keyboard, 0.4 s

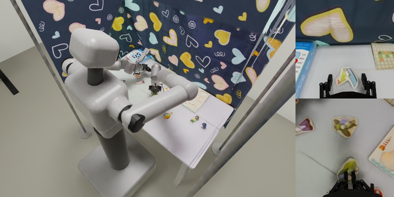R 56 1078 879, 2 97 22, 100 0 -8, 8. L 18 1072 1118, 54 59 60, 74 0 -67, 69. Camera 1118, 0 80 60, 100 0 0

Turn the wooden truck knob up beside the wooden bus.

R> a1 f12 l1 x8 L> d3 f22 w6 k4 e3 j4
